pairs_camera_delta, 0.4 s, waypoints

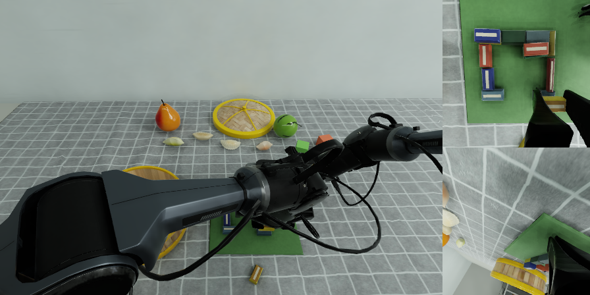R 151 99 611, -61 52 61, 31 85 -42, 0. L 98 159 513, -2 54 84, 100 3 0, 31. Camera 507, 0 -73 -68

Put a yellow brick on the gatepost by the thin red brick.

L: position x=-5 y=+7 z=+9 rotation rx=-0.2 ry=-0.5 rz=+0.0 grip=-6
